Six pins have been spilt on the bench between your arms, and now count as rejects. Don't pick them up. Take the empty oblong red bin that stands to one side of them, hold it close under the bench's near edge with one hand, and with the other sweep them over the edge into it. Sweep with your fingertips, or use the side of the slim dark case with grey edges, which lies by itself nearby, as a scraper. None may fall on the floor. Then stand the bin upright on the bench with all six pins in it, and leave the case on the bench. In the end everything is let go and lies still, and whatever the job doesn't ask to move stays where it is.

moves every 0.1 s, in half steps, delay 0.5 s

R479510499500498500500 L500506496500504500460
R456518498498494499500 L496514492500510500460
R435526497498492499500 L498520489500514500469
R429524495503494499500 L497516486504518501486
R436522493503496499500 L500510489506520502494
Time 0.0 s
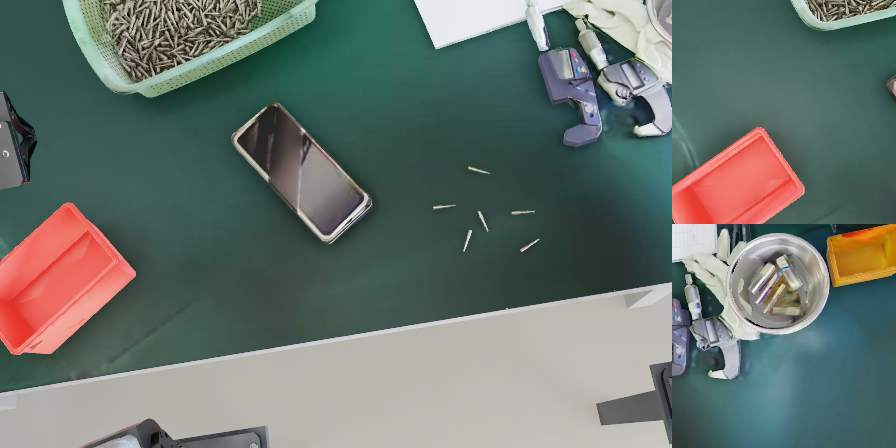C573 R584637331493587549599501513098 L407637306493589545599501514098

R439520492503498499500 L502510490506524500500
R436522495503498497500 L502516490506526500500
R431524496503498497500 L500518487506528500500
R458514497 L505508493508522501500
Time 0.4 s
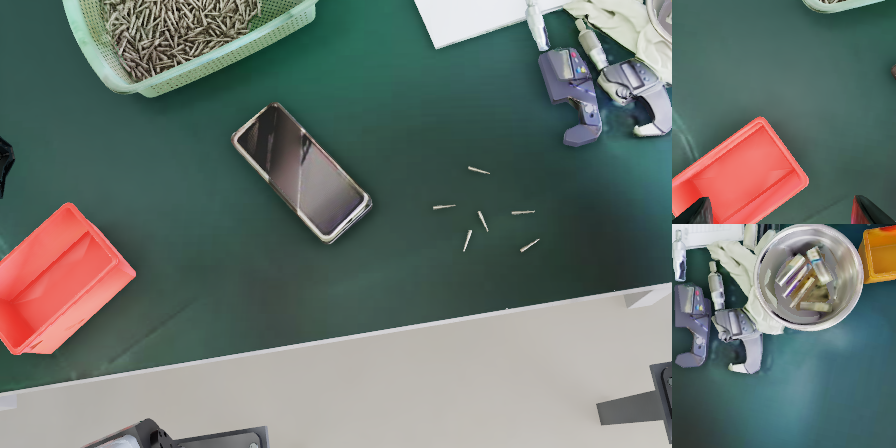C573 R575641331489589545598502520098 L406641304495591542599501511049

R460514498503504499500 L504508495510524502500
R449520500503500499500 L503512493510524502500
R432528500501496498500 L500518487506526500500
R454524502 L502510494508522501500
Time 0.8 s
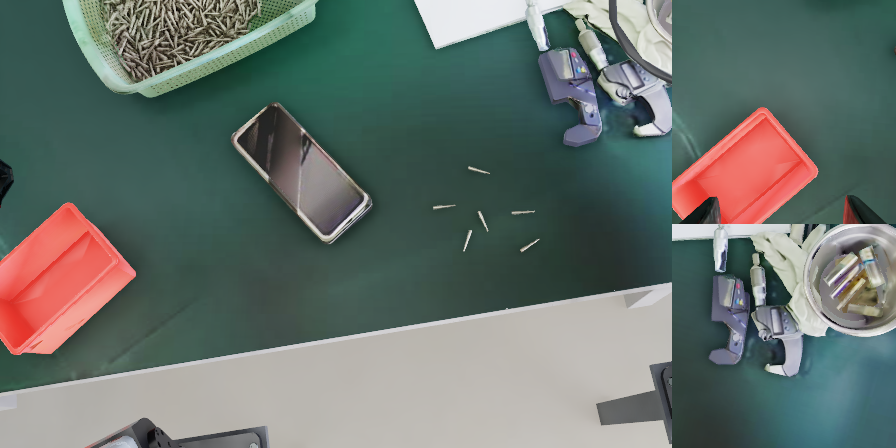C573 R563646329486589543597502526098 L405644302498591541600501504046

R456528505499500497500 L504510495508524501500
R445528505501500496500 L503512493508524501500
R429534501501496496500 L502516490508526501500
R454526502 L502510494510522502500
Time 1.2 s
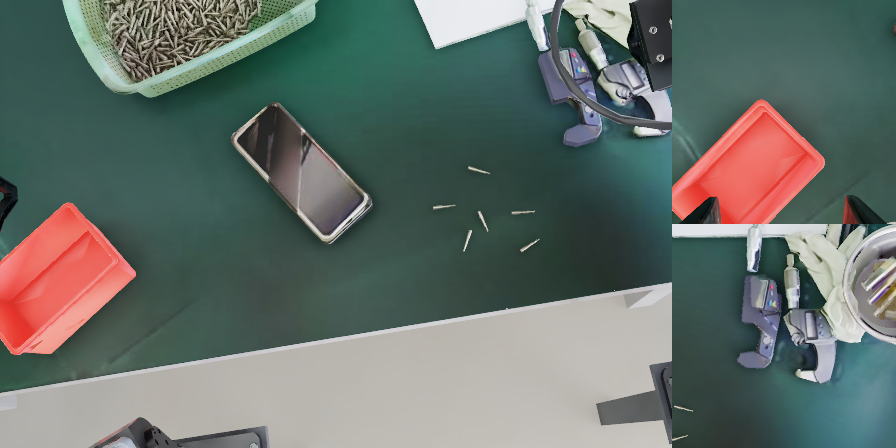C573 R552650328484589543595502531098 L404648299502591541600501494046

R456526503499500497500 L502510494510524502500
R445526505501498498500 L503512493510524502500
R426534502501494498500 L502518490508528501500
R449524504 L503510497510522502500
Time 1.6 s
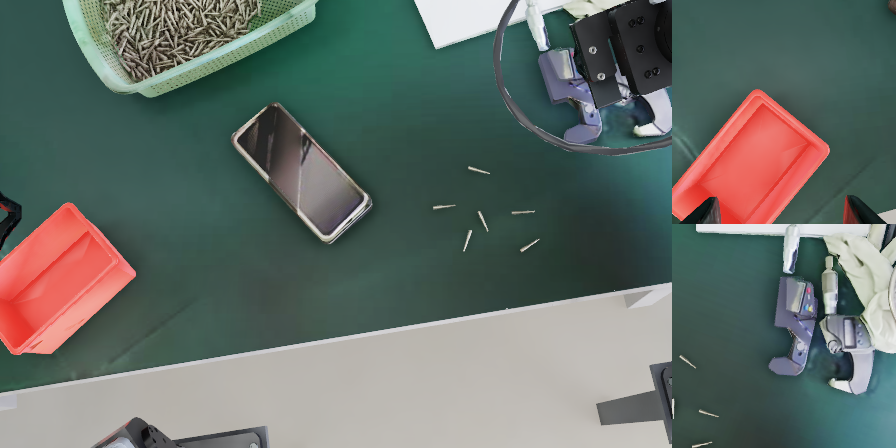C573 R541654327483590541594502535098 L403652297506592540599500485046

R452522503501498496500 L501510496510524502500
R442522506503496497500 L502512494511524500500
R423528505503492499500 L499518491511526500500
R443514509 L503510497511522500500
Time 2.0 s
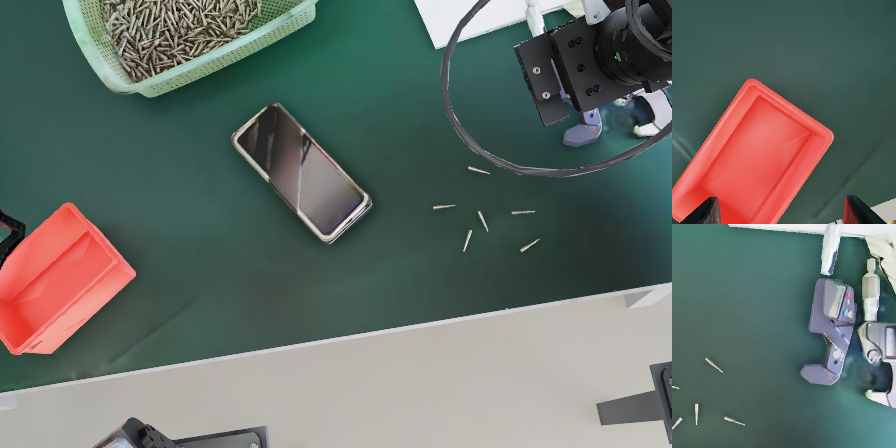C573 R531659327482590539592502539098 L403656294509592539597500477046

R443506511506498502500 L503512497510524502500
R431500513507496505500 L502516494508524501500
R413508510507492505500 L499522491508526501500
R438504511506496502500 L501514498509520499500
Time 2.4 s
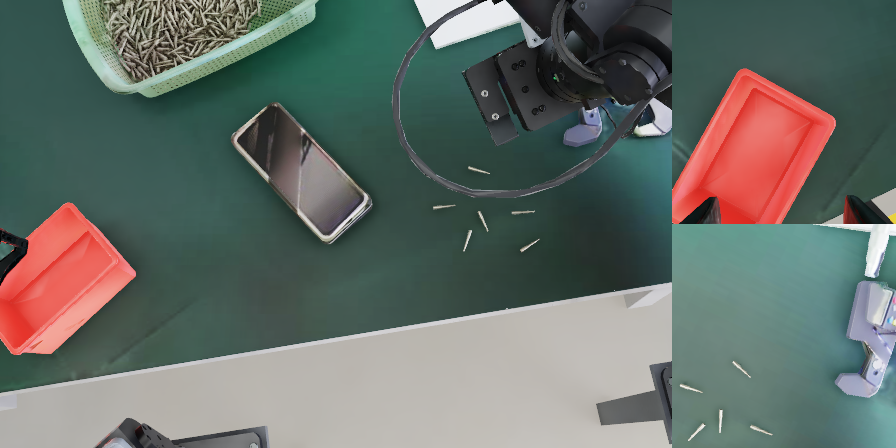C573 R522665325482592536590501543098 L402660292513592538595500468046

R438504511506496502500 L501516498509522499500
R427502513507496505500 L500520496509524499500
R411510509507492505500 L496526492507526498500
R435506508506494502500 L499516497509520499500
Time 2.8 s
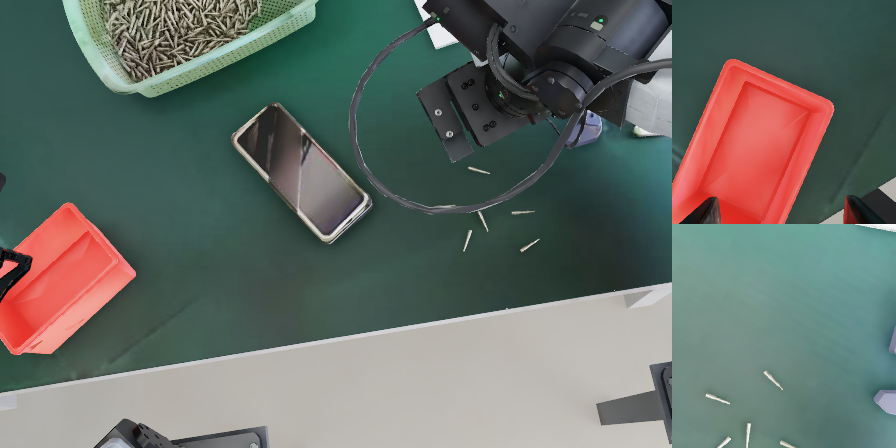C573 R512671324482593533588501547098 L401663290516592537591501459046

R437506508506494502500 L501516498509522499500
R427504513507494505500 L500520496509522499500
R411512509507492505500 L498526493509524499500
R433508507506494502500 L499518497509520499500
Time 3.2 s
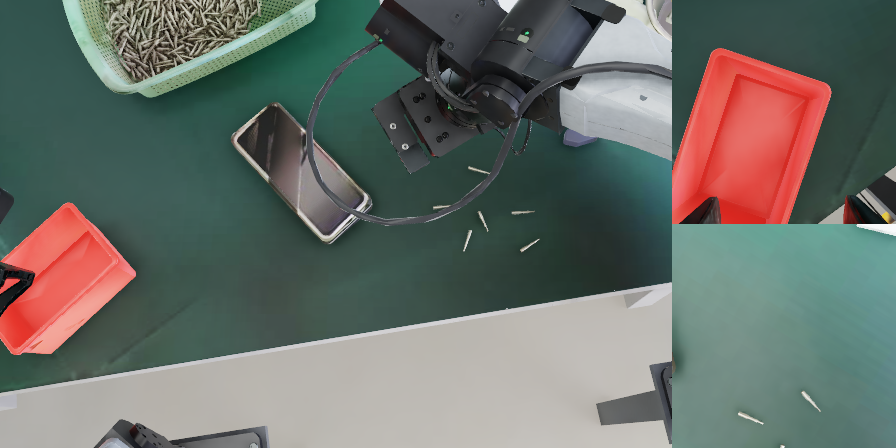C573 R504674324481593532587500550098 L401666288518592536588501452046

R433508507506494502500 L498516499509520499500
R426506511505494504500 L496518499509520499500
R414514508505492504500 L496524494509522499500
R439514503504494501500 L498516499509518499500
